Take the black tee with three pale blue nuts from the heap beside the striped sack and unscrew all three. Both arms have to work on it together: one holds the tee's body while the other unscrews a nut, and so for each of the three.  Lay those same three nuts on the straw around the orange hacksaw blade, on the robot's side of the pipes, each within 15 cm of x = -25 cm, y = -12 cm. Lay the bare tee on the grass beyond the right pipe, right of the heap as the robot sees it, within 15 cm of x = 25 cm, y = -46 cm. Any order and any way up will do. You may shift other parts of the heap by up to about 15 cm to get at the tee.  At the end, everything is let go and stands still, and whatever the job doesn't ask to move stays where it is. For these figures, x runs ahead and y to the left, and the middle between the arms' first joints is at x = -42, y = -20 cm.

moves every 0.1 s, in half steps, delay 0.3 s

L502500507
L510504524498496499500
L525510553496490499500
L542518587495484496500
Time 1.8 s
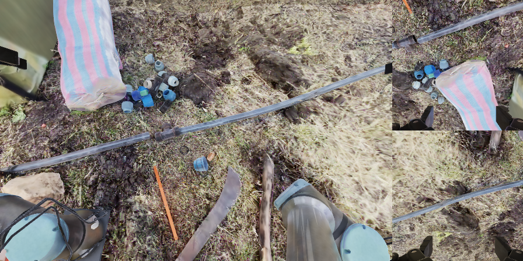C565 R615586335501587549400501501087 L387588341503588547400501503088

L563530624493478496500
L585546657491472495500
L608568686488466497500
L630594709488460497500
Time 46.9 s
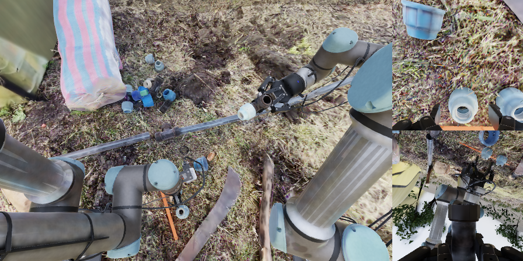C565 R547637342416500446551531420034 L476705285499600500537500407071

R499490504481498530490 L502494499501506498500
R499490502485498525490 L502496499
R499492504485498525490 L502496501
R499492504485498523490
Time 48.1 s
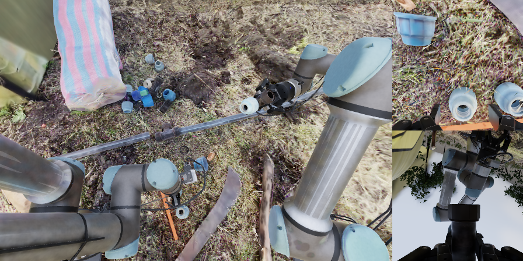C565 R546634343424462448544529415034 L476703285500600500526500404071

R501492504485498523490
R501496502491498516490
R501498502495500509490
hold
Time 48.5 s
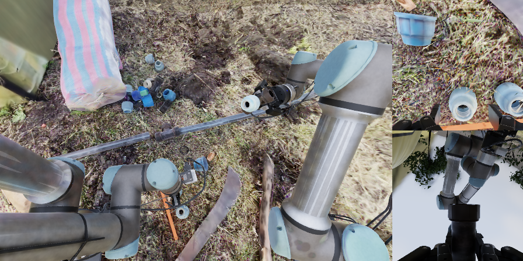C565 R546632344429450450542527413034 L476703285500600500526500404071

hold
hold
hold
hold
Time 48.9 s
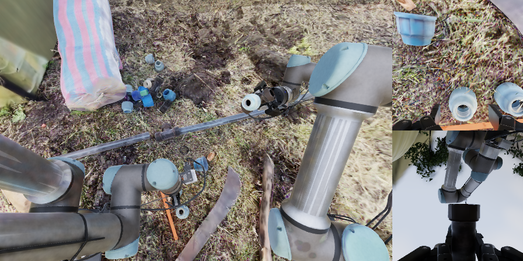C565 R546632344432445452541526412034 L476703285500600500527500404071

L541480518505502489500
L638416570519508462500
L752308646542512425500
L733316638539510428500
L681344611533506443500
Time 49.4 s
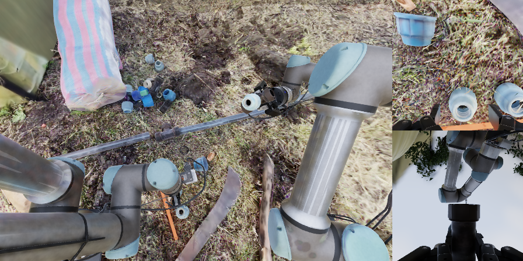C565 R546632344432444452540527412034 L478702285501600501526500404071

L705254657550502427500
L652300626539500444500
L617336601531500455500
L632242645548496441500
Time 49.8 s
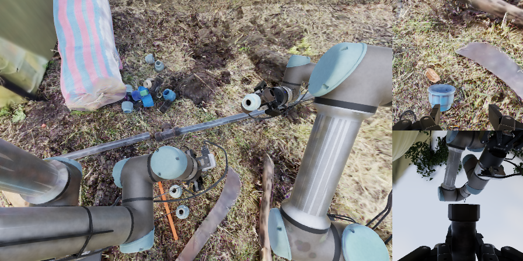C565 R546632344432444452540527412034 L502686299526596513523507403071

L598290617538496453500
L573328593532496461500
L571270618540490453500
L547320590531492463500
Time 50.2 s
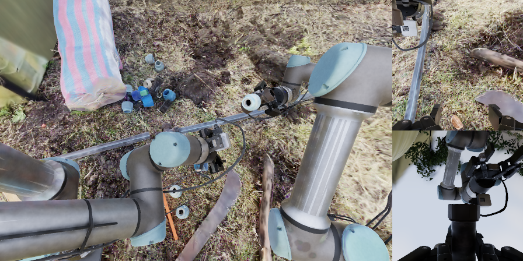C565 R546632344432445452540527412034 L521660315548583529526518405071

L540310592531490463500
L525362565522494473500
L513406543516496482500
L506444524509498490500
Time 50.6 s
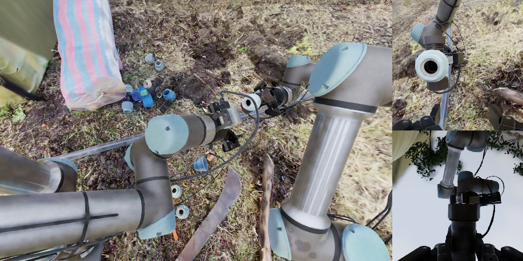C565 R546632344432445452540527412034 L530636328561567542533527409071

L503470513505498495500
L500484506
L501490504
L499494502
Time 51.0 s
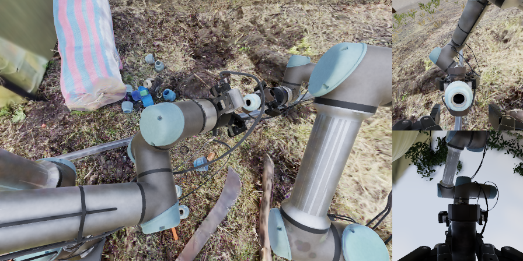C565 R546632344432445452540527412034 L533623334566559548537530412071

hold
hold
hold
hold
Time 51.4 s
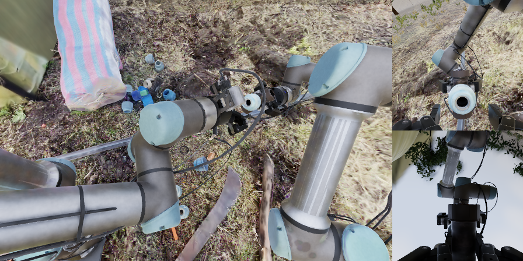C565 R546632344432445452540527412034 L533621335566558549538531413071

hold
L506506502
L509510505
L518514509
L525520515
L528522520499500502495
L529524523499500502495
L531526523499500502493
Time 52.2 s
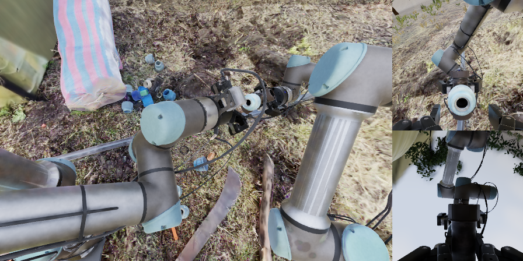C565 R546632344432445452540527412034 L534621335566558549538531413071

L531526523
L529526523500500500494
L529526523
L525524522
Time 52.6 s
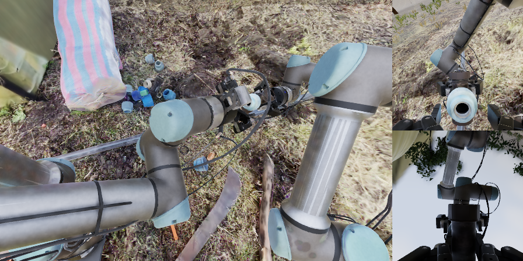C565 R546632344432445452540527412034 L537624337565558549537531413069

L522522519
L515516515500498500460
L508508508500498500460
L503504505490490493460
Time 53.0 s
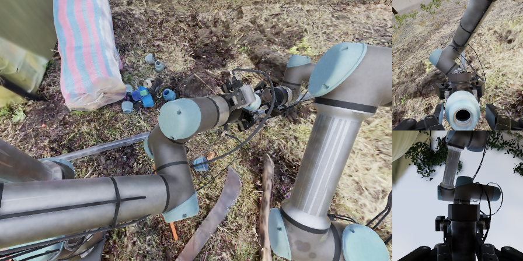C565 R546632344432445452540527412034 L540627340565558549537531413063

L499500502477480485490
L498502499453460466460
L499502498432442452460
L499502498416426437460
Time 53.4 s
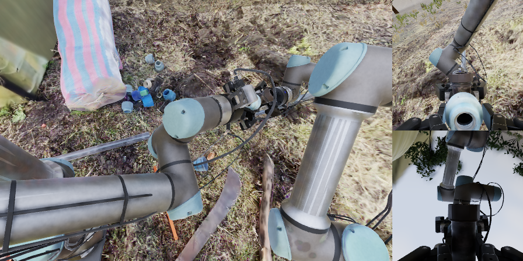C565 R546632344432445452540527413034 L542628341565558549539530413054

L499502498405416430460
L499500498399412424490
L499500498397408423490
L499500498395408423490
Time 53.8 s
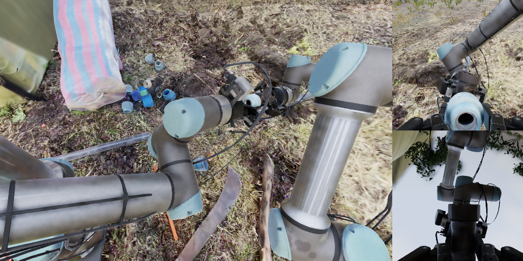C565 R546632344432445452540527413034 L541628341565558549556507418052

L499500498393408422490
L499500496409420433490
L497498495423432443490
L497496495436444453490
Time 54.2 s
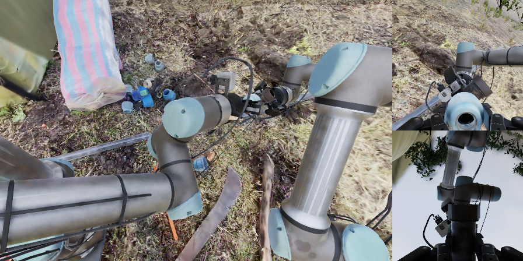C565 R546632344432445452540527412034 L541628341565558549576451458052

L495496495445452460490
L496496493450456463490
L495496495454458464490
L497496495438446454490
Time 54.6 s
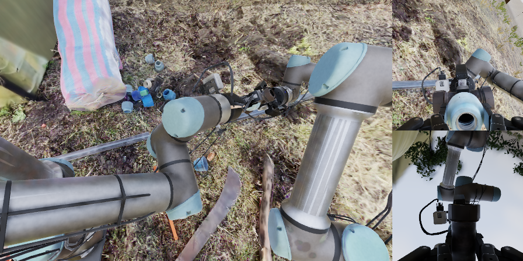C565 R546632344432444452540527412034 L541628341565558549566425502052

L497496495423432441490
L494494492424432443490
L493492490430438447490
L485486485447454460490
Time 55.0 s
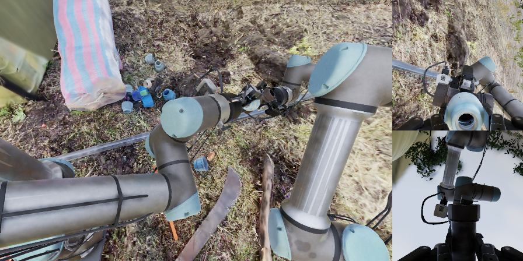C565 R546632344432445452540527412034 L540627340565558549553419526052

L480482482463466471490
L476480481476480483490
L475478478486488490490
L473476478493494494490
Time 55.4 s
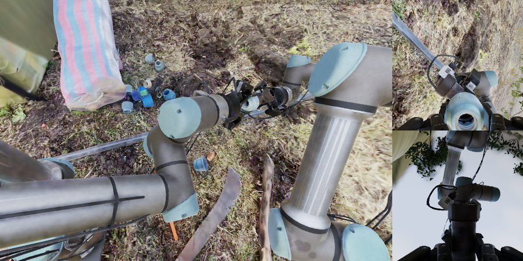C565 R546632344432445452540527412034 L539627340565558549522424561052

L473476478
L471476479
L471476479
L477482485
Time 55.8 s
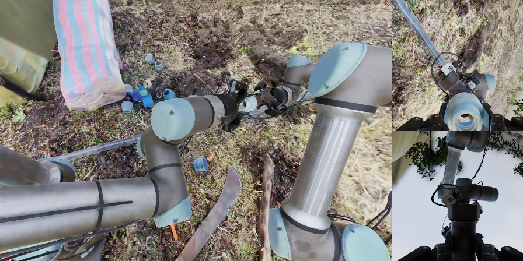C565 R546632344432445452540526412034 L536624337565558549511429570052

L484488489
L491494493
L495498496
hold
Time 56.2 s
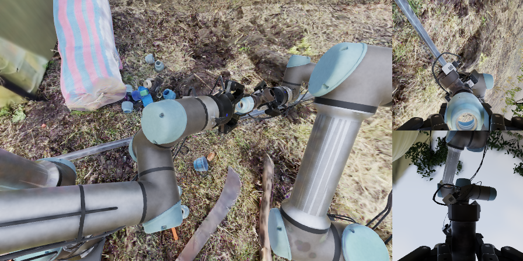C565 R546632344432445452540527412034 L533621335565558549510429570052

hold
hold
hold
hold
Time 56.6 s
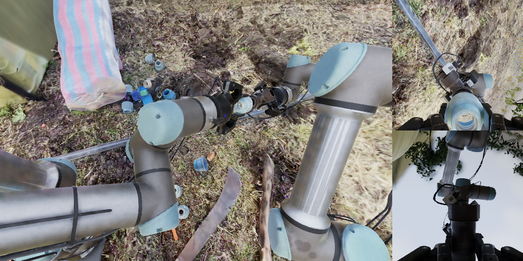C565 R546632344432445452540527412034 L532620334565558549510429570052

L485572494492504514490
L426740469473508551490
L426736469474508549490
L431704472477506543490
L340824434457508571490
L360764442463506558490
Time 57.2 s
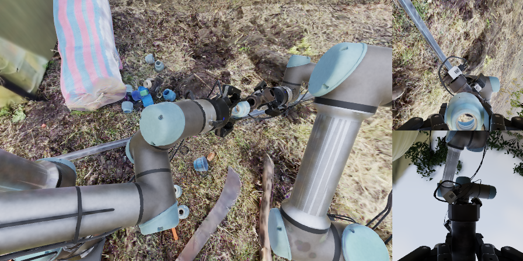C565 R546632344432445452540527412034 L530629333562564546516432572052

L379716449470504548490
L274796401448502573490
L311732418458502559490
L341684430466500548490
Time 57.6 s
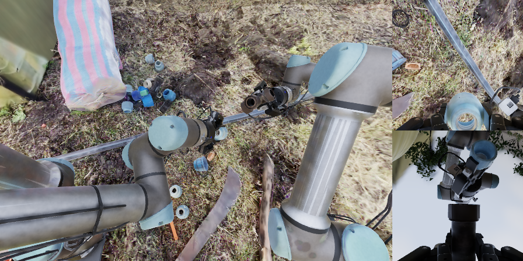C565 R546632344432445452540527412034 L517662327545582534533449579052

L270708394451498563490
L316654415462498547490
L300648404459496551490
L354600430471496536490
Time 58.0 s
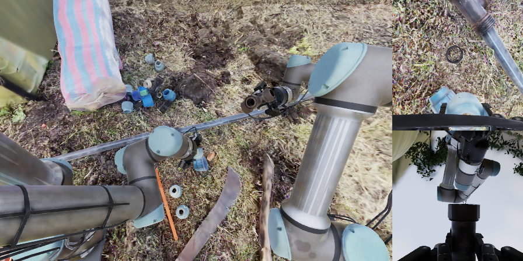C565 R546632344432445452540527412034 L495690318524595519543472586052

L400564451481496524490
L442534471490498514490
L471518486494498507490
L485508494
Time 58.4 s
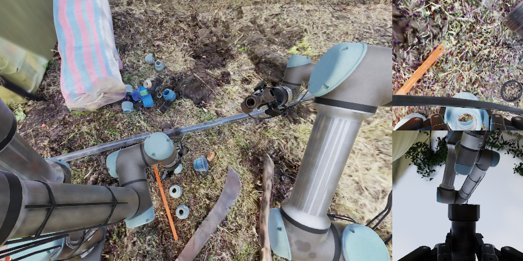C565 R546632344432445452540527412034 L475707308506600505546493589052

L492504498
L496502499
hold
hold
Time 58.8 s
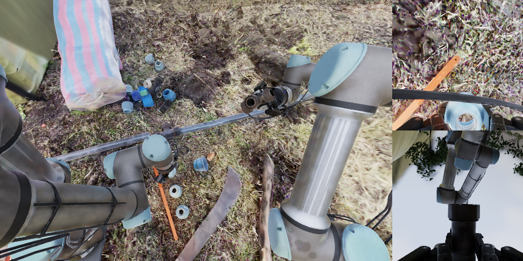C565 R546632344432445452540527412034 L469711305501600500545499589052

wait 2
L504506501
L504512501
L504518501
L504522501
L504518501500500500514
